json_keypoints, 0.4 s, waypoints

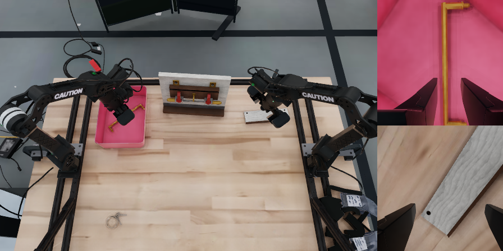R 206 -271 68, 22 4 -97, -79 -58 -20, 66. L 207 278 58, 10 -14 -99, -77 -63 1, 21. Camera -305 10 1041, 41 0 -91, 0 -100 -1
{"right": {"points": [179.0, -275.2, 185.1, 239.5, -245.8, 76.8, 171.6, -295.9, 59.5]}, "left": {"points": [194.7, 295.0, 176.5, 191.2, 265.5, 58.4, 222.8, 291.4, 58.1]}}

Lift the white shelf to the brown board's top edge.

{"right": {"points": [203.5, -296.6, 179.4, 250.0, -287.8, 61.1, 166.2, -305.0, 57.9]}, "left": {"points": [194.8, 295.1, 176.6, 191.8, 265.9, 58.6, 222.5, 291.1, 58.3]}}
